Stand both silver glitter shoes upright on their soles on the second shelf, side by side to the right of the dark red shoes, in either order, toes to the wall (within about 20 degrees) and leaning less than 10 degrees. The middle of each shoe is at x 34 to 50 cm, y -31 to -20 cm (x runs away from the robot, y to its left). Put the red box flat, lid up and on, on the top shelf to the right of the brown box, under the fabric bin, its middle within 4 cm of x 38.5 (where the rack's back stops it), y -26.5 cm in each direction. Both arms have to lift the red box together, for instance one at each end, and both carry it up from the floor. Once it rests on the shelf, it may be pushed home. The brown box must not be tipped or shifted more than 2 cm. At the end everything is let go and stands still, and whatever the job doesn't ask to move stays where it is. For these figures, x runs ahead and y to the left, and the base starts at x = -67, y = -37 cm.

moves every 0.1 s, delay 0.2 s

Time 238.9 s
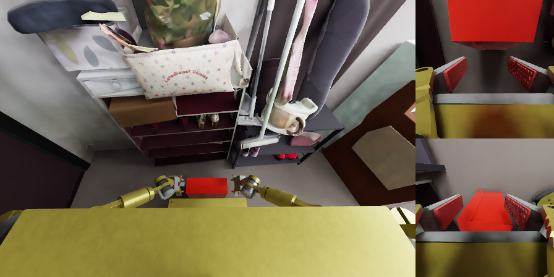C556 R546774327484597517497517402072e597640264 L453774328515597519505519402070e402640265 E500556

R499503501 L500501500e496498506
R499502500 L499502501
R499502500 L500502500
R499503500e501498508
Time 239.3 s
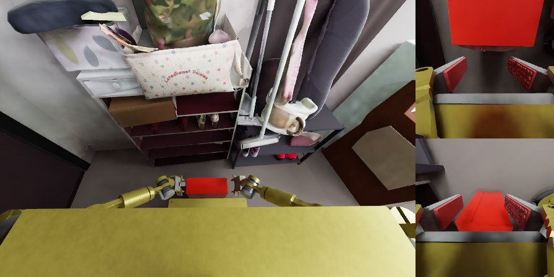C556 R546775327484597517497517401072e596640266 L453774328515597519505519402070e402640266 E500556

R499502500e502498508 L501501500
hold
hold
hold
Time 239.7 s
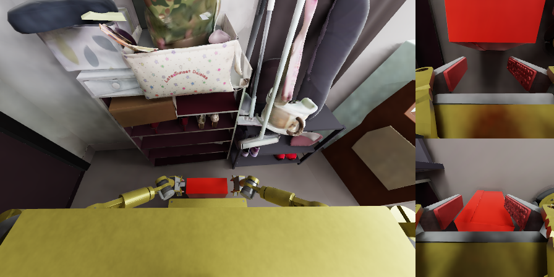C556 R545775328483597517497517402072e596640267 L453775328515597519505519402070e403640266 E500556

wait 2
R496500501 L502501500
R493501501 L504501500
R493500501 L505500499
R494499501 L503500500
R495500501 L503501500
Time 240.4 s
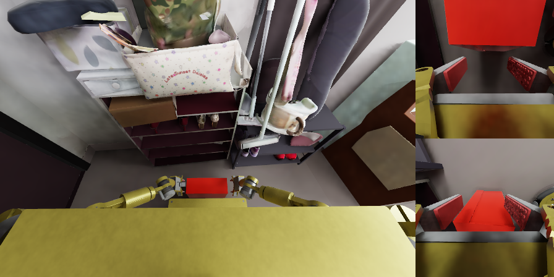C556 R544776328484597517497517401072e594639268 L455775328515597519505519402070e404640267 E500556

R495500501 L503500499
R495500501 L503500500
R495500501 L503501500e499499505
R495500501e498498507 L503500499
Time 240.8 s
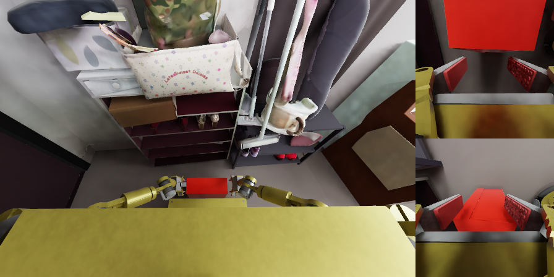C556 R542776328484597517497517401072e592639269 L457775328515597519505519402070e405639267 E500556

R497500500e500498506 L502499500
R497500500 L502501500
R498501500 L503501500
R498500500 L501500500
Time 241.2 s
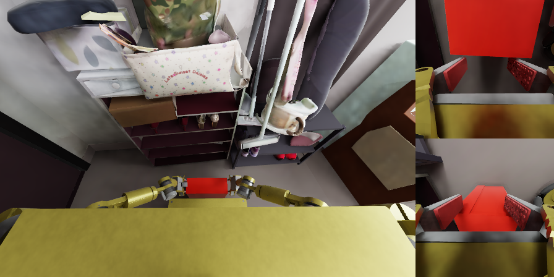C556 R540776328484597517497517402072e591638271 L457775328515597519505519402070e405639268 E500556

R497499501 L502500500
R497500500 L502500500
R497500500 L502500500
L502500500
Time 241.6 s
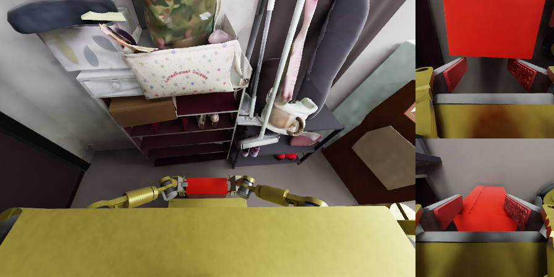C556 R539776328484597517497517401072e591638271 L458775328515597519505519402070e406639269 E500556

R498500500 L502500500
R498500501 L503500500
R497500501 L503500500
R497500500 L502500500
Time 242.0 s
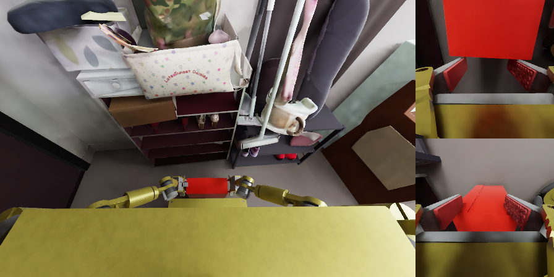C556 R539776328484597517497517401072e590638271 L459775328515597519504519402071e407639269 E500556

R498500500 L502500500
R498500500 L503500500
R497500500 L503500500
R497500500 L502500500
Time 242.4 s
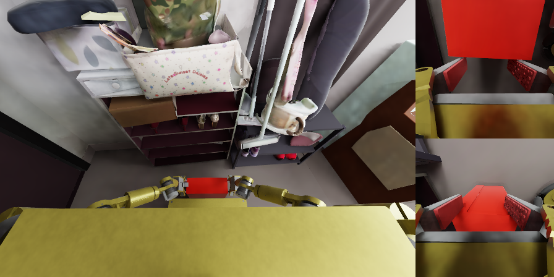C556 R539776328485597517498517401072e589637272 L459775328514597519504519402071e408638269 E500556

R498500500
hold
hold
hold
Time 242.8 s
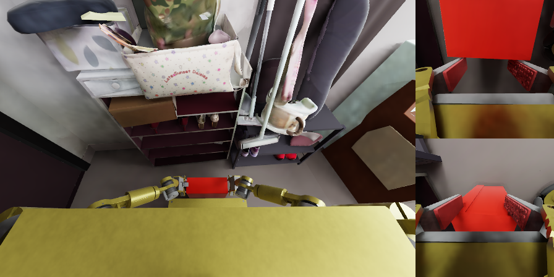C556 R539776328485597517498517402072e589637272 L459775328514597519504519402071e408638270 E500556

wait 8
R498499500
R497499500 L503500500
R497500500 L504500500
R497500500 L503500500
R497499501
R498497501 L502497500
